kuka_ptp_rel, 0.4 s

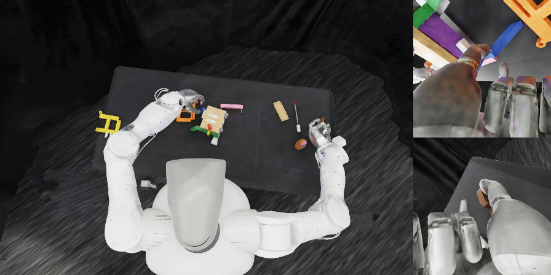R joints 15 -57 61 52 124 -33 -28, 496 -591 91, 83 -53 -17, -54 -84 1, 36, tips -47 -74 199, -45 -119 200, -24 -78 98, -3 -82 92, 18 -87 80. L joints 84 -19 -29 53 -70 2 8, 578 26 81, -6 -33 -94, 97 -24 2, 32, tips -46 73 197, -45 112 197, -25 75 101, -5 78 96, 15 80 86. Camera 42 -27 1288, 30 1 -96, 2 -100 -1

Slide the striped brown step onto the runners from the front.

R: PTP_REL {A1 2.83, A2 3.24, A3 -1.93, A4 -5.90, A5 -3.71, A6 -0.62, A7 -3.60}
R: GRIP(35.6)
L: GRIP(34.3)
